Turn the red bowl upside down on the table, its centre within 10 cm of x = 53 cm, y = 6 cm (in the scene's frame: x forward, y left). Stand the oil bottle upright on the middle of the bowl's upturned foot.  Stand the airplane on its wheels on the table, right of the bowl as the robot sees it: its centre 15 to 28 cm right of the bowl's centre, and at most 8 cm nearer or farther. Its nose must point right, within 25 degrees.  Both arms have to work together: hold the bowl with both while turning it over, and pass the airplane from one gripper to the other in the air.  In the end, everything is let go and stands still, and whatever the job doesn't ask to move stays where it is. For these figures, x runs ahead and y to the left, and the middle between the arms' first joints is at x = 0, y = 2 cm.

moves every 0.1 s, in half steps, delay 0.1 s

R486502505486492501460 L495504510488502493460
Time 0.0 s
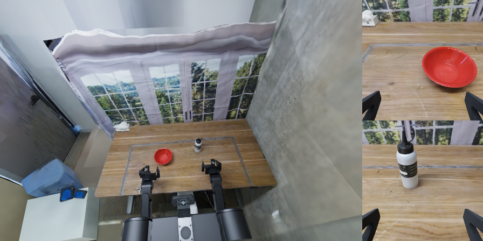C547 R549766384492534594600500508099e569780271 L435769375495537593600500505100e431779260

R469504512472484504460 L495506520479504484460
R452488531478482502460 L479496541483502485460
R437486542480482503476 L468500552483500487476
R442500526482484503492 L473508538487500491492
R442504526482486503500 L477510539485500491500
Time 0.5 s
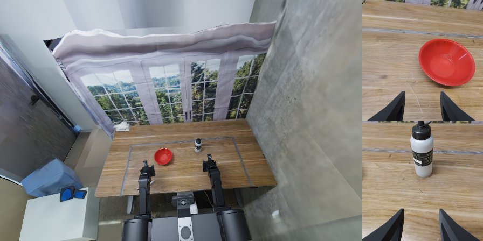C547 R540768388481555582598505520040e568779282 L433771382503552585599488504040e428778270

R428510527474484504500 L477516540479502486500
R434500529484486505500 L475506540487500491500
R436496530484484505500 L471504540487500491500
R430510525470480504500 L477514540479502484500
R442500528482486505500 L474510534485500491500
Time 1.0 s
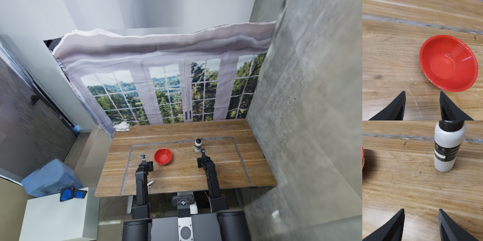C547 R529771392472569566595512528040e564777295 L431774388512565575598478503040e425776280

R442494528484486505500 L475502536487500491500
R436512520472482504500e497470572 L477516537477502484500
R424512529468480504500e498460588 L475520546475502482500
R432500533470478500500 L470510550477500484500
R446508530468480500500 L475518540473500482500e462458559
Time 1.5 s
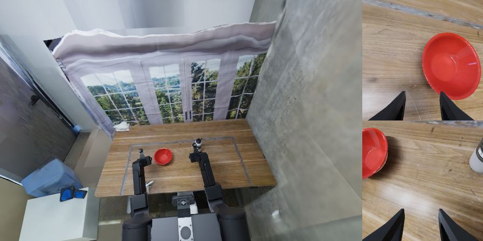C547 R513771399459581541589526538040e561769314 L427777398524576560594466506040e420770295

R444518522466480502500e505448579 L481524537473502480500e458456557
R437516516466478504500e528432586 L484530529471504488500
R459518517468478494500 L500532526471504484500
R483526519468482492500 L517530519473504482500
R475532508466482496500 L517530509473502482500e479466537
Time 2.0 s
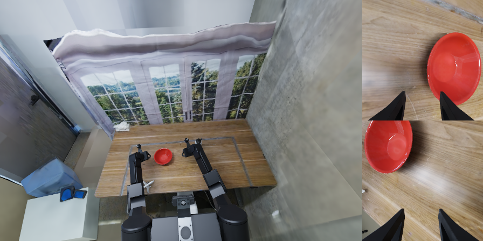C547 R499773402449585511579542544040e563757331 L424782404536583543588454513040e415762307

R482540497466482496500 L522528508473504480500e474462534
R494540496468484496500 L504530502471506490500
R510530501480492493500 L496514506482500493500
R510524503480492493500e503446536 L502510506485502491500
R498520496476486498500e497436544 L508514503481504487500e478464527
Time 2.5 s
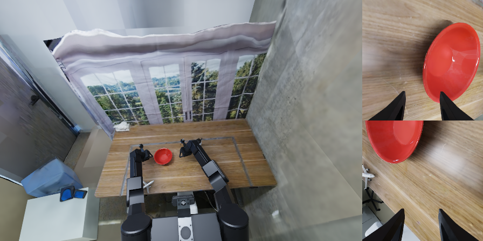C547 R493779398446581478570558542040e564743344 L429788404551583523581445521040e412755315

R509520509485490491500 L506512506485500491500e472460526
R510518507492498493500 L490514501490500503500
R500520498e499478512 L494512502
R491518491e501476514 L502512504
R502516498503496490500 L508508507e485484507
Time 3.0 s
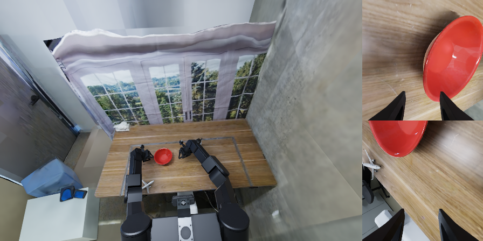C547 R492783398448580470568560541040e564736349 L430790405555582516578443525040e409751318

R508508505 L512506507e481480507
R506506504 L494506502499502508500
R506504504e503484508 L488500503
R506504502e503484508 L492498503
R512500507 L494498504
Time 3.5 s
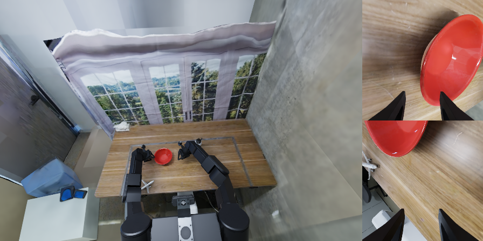C547 R491785397450581469569559542040e563734350 L432791405555582516578443524040e407749318

R509498509 L494498504
R508498507 L494498504
R506498504 L494498504
R506500504 L496498502
hold
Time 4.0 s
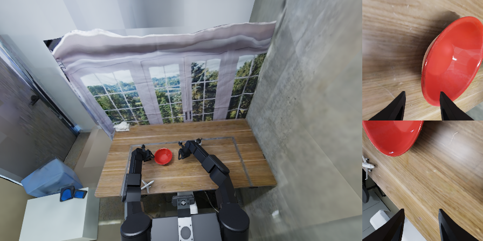C547 R492785398451582470570558543040e563733350 L431791405554582516579443524040e407748319

hold
hold
hold
L514518505
L526536508
L542552507
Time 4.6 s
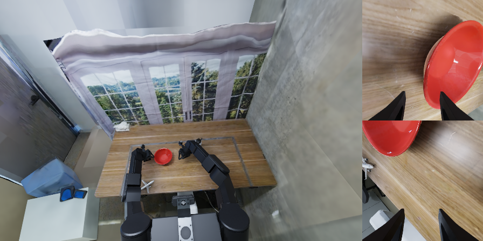C547 R492785398451582470570557542040e564732351 L430794407553583518579444525040e408748319

Re505478510 L556558508
Re507472513 L554542506e523496522
R510502503502498494500 L536526501e511492515
L514512499498502502488
R496504496 L508504501500500500488
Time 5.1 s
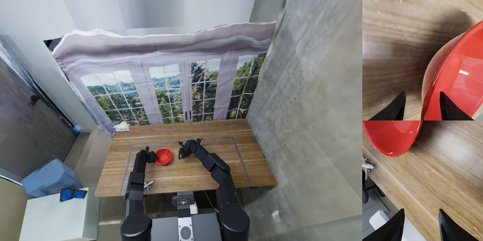C547 R493784399451582470570557543040e564729352 L438802408554582517578443525034e411748322

R496504496 L510502501500502500495
R496502496 L510502501
R498504496 L510502501
L510500501
L506500500500502500473
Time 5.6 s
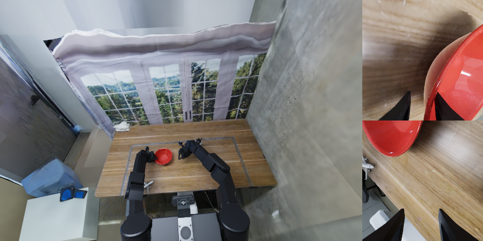C547 R492785398451582470570558543040e564729352 L438802408554582517578443525028e411747323

L506500500500502500473
L506500500500500500487
L506500500500500498495
L508500501500502498495
L504502500500500500495
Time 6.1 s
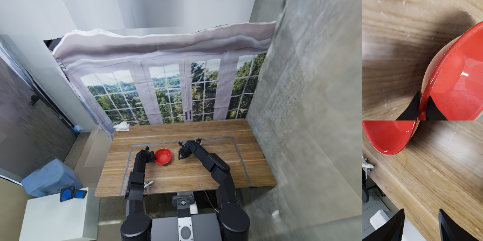C547 R492785398451582470570558542040e564729352 L438802408554582517578443525006e411747323

L510484497500512500495
L515468493500524498495
Re503480508 L523464486502528500495
Re503474510 L528466476504526500495
R508500505502498494500 L537478462506528500495
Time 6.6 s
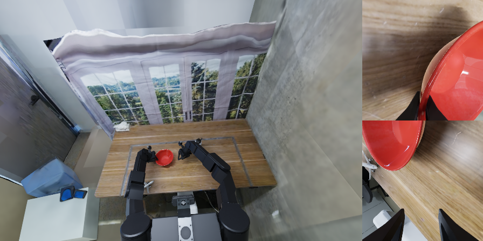C547 R492785398449581469569559542040e564728353 L442798405557582507581443513006e411746324

R500496502 L541488457506530500495e475500482
R496498500 L540500449502530500495e471494486
R496500498 L522500449501530508495
Re501476510 L523492461504528502495
Re501472512 L526494468504530500495
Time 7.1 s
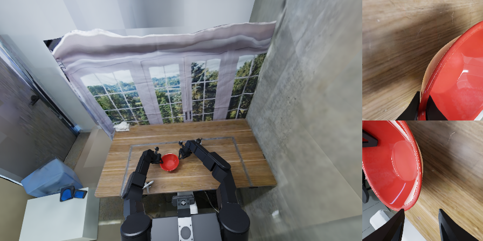C547 R491785398449580469569560541040e564726354 L455796394556582492581443488006e408746322

R498518498502500494500 L516498477502516500495e480478505
R479534486 L507498484e472474502
R466552474 L483500489501504508495
R454566463 L480486505
R461562459494496502500 L487484507
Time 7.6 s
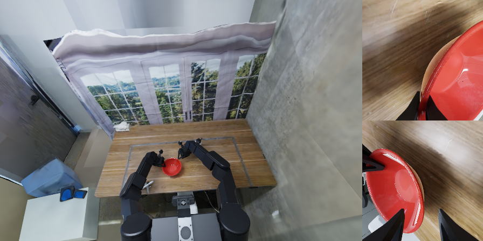C547 R489789399450582473571557542040e562724354 L459798389555582485580443482006e406744322

R476544468494498500500 L492488505e477468510
R489524483496500500489 L492488503e477468510
R491516487498500502489 L474492502503502508495
R489514485498500502495 L490494503
R489514483e492496503
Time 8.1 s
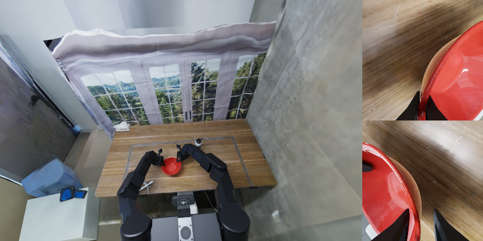C547 R487793397450582472571557542028e559727354 L458796390556582487580443481006e404741323

R489512483e492496503
R493508485
R492502493498498502472
R492500495500498502472
R496502498498502500487
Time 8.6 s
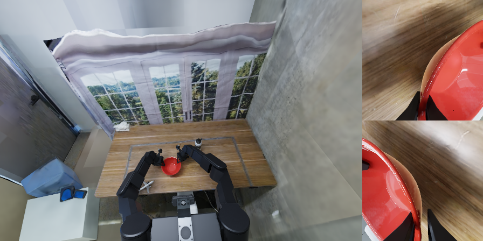C547 R486795395451582471570557542007e558727354 L458796390556582487580443481006e404741323

R500502498498500500494
R498500498500500500494 L498496502
R500500500500500500494 L498496502
R500494502508498503494 L498492506508500503495
R500488504516500503494 L499486508516500503495
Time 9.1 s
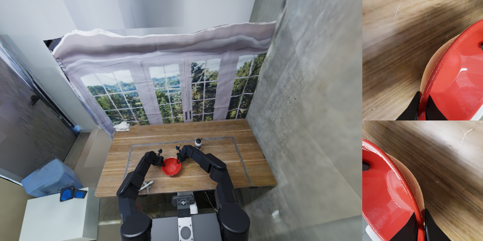C547 R485796394450582471570557542007e559727354 L457797390555582488580443481006e403741323

R501480510528500504494 L503480512528502504495
R505480514536498505494 L509480515536502505495e471490484
R505480514536496505494 L509480517538502505495e473490484
R503480516536498507494 L505478518538504507495
R506480523538498507494 L508478525538502507495
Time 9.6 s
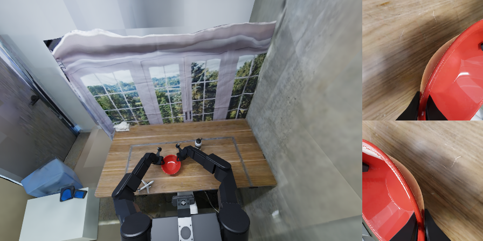C547 R485792399446584495568547556007e566726353 L457792395551585511583454468006e398739320

R510480523536498505494 L512482525538502505495
R510482527536498505494 L512484527536502505495
R510484529536498505495 L512486527536502505495
R512486531536498503495 L512488529536502505495
R514488531536500503495e521514487 L514490527536502505495
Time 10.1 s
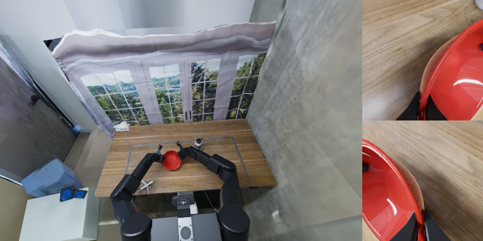C547 R486786410442577526566526571007e572726352 L458787405546578543585474455006e396739318

R514488531536500505495e519516487 L514490527536502507495
R514492527532502508495 L514492523534504506495
R518494523532502504495 L516490523534504504495
R518492523534502504495 L519488521536502507495e515522493
R521492519534500504495 L519488517536502507495e515524491
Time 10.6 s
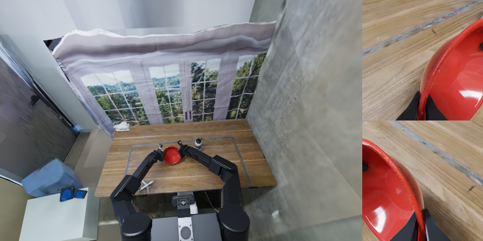C547 R486780418438561549565506576007e575727351 L458781414542563565586496449006e396740318

R523494516532500502495 L521492512532502502495
R521494510534502504495 L517490509534502504495
R522496508534502504495e519526481 L516490505534502504495
R522504498532502502495 L519498493532502504495
R521506493532504504494 L519498491534502506495
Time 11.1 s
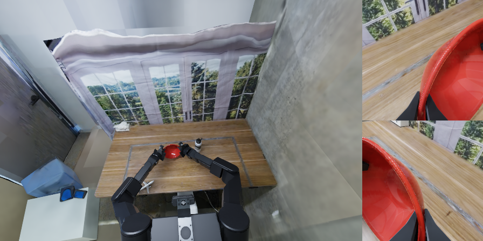C547 R487775423435538566565483574007e577730348 L459775419540539583585518451006e397743315

R521508493534502504494 L519502489534502504495
R518514495534502504494 L517512487534502504495
R519530487532502502494 L517526481534502506495
R517544481530504502494 L518536477532502506495
R515548481524504500494 L516542475524500504495
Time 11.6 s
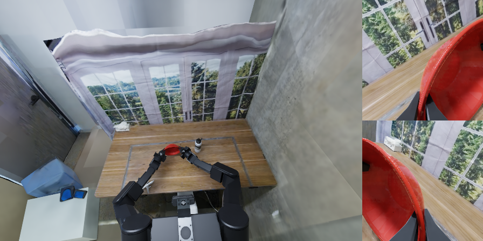C547 R488773420433505574567461563007e577737344 L460773417539507592583541462006e399748312

R515544487516504499494 L514540479516500503495
R515534491514504499494 L515530483512500503495
R514526497510504499494 L515526487510500503495
R514528495508504497494 L513524487510502503495
R513528491510504497494 L513524485510502503495
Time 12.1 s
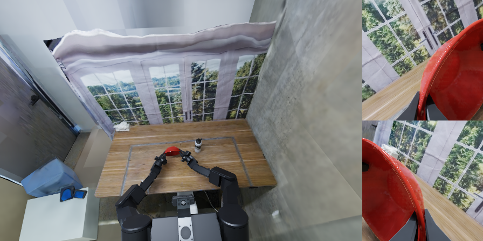C547 R489776417433493574568454557007e574743341 L461777414539494592582547468006e402753309

R511532487508502499494e493528479 L513528483508500503495e521526485
R513532491e497524482 L513528485e519524487
R514524499 L513522493
R512510507 L508510497
R511502509 L508506499
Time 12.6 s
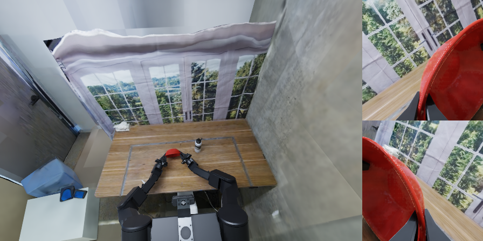C547 R489780415433491574568452556007e574746339 L461781411539492592582549470006e404756307

R511502509 L508506499
R510502507 L510506497
R508504505 L508506497
R506504502 L506504498
R504504502
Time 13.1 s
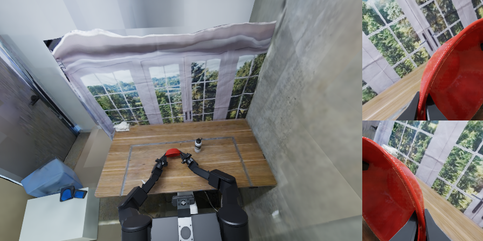C547 R490780415434491574568452555007e573746339 L462781412538492592582549471006e405756307

hold
hold
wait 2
R500504496506500500494 L502502494506500500495
R500506494508498501494 L503506492510500501495
R503518490499492488514 L503516486497506508514
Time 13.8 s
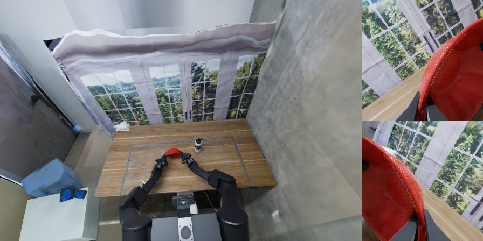C547 R490780415434487574568450553007e574746339 L462780412538488592582551473006e404755307

R505518486494486477508 L503518482487514517508
R505506482498480474512 L500508478488520523513
R493486481504476474506 L485510479490520531507
R477472478508472474511 L487504487494518532511
R478478474510472473508 L493500485498520532508
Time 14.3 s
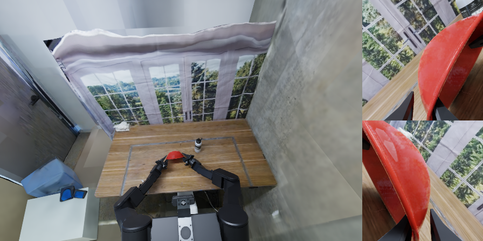C547 R494788413426507567550439561022e578742340 L464785407552504585567561457022e400752307

R484488473510474473511 L499508482498520534511
R484494473510476473508 L495512482500516534508
R482494473514478473512 L493512483502514534512
R482492475516478473509 L495514484502514534508
R482496473516480473513 L495512484506512534513
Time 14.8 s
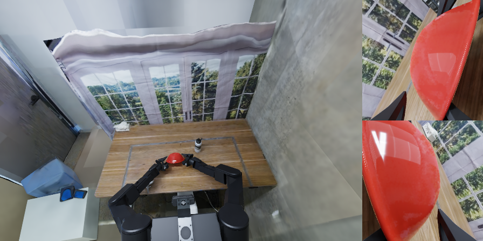C547 R493791408420525555517422560041e581734345 L466789402562523575535578448041e394744311

R484494475518480473510 L495512486508512535510
R482496471518478473515 L497514484508514533515
R480496473520478473511e499478512 L497514486510514535511
R478498472520478475515e495480512 L497514488510512535515
R478498474516480477511 L499514488508514533511
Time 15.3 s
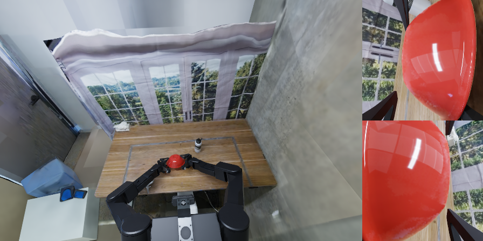C547 R492796405422538550487412546064e580728348 L468793398562536570502588453065e393739314

R474500474518478473517 L501516490508514533517
R470494476518476473512 L499516492508514535512e499484512
R470496468514476477511 L497512486506512530511
R473492462512478479506 L499506482504510524506
R483494461510480479500 L496504476502512526500
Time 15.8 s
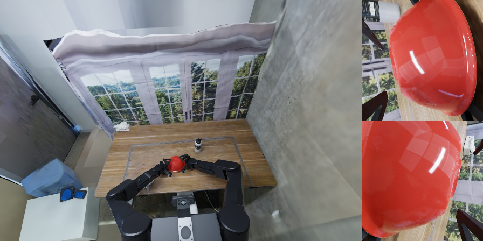C547 R493799402428550547460413530085e578723351 L470798395559549564471587460085e393735318

R487496457508478478500 L486502477502512526500
R493496459503480480500 L479502479500510522500
R495498460501482482500 L481504481501508520500
R497498460503482484500 L483500481501508518500
R499498462503484486500 L483498481501508514500
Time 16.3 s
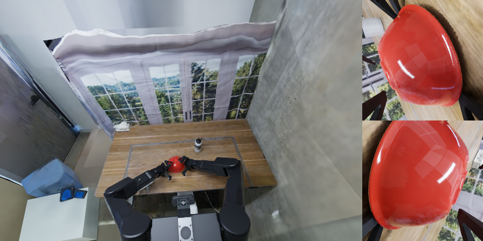C547 R493800398432559543444420520085e577718353 L469799390555559560452580464086e391731319

R509488465501488492500e522486498 L475488482501504508500
R516478465498492498500e537486493 L467484478
R526458466 L462466473
R521438461498496504500 L462450469
R508414468491502515500 L468432474490488493500
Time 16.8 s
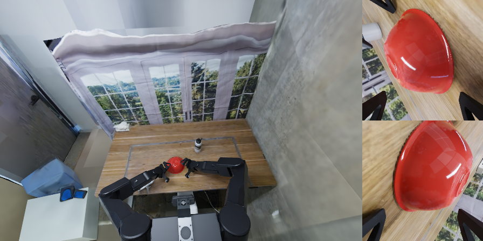C547 R500797392435563541438424517085e585714351 L464794384553562558446577467086e386726316

R504404474482510527500 L476424476481476487500
R502418474482514531500 L485424487481474485500
R500428474482514531500 L487430491481476485500
R492454475487504519500 L486458497490486493500
R488478477495496508500 L488480503
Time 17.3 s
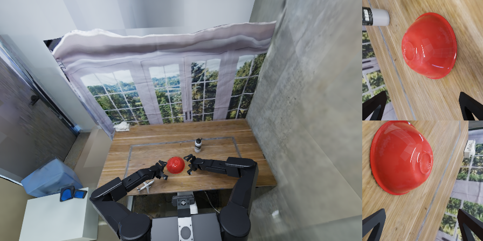C547 R504781392429555544457417535085e596709347 L461781380550567556463574444086e380720312

R483488479498496504500 L488496501
R486490477496494502500 L488496499
R484490477496494502500 L488498501
R485488479498496504500 L490496501
R489494483 L490496501
R495498492 L494498502
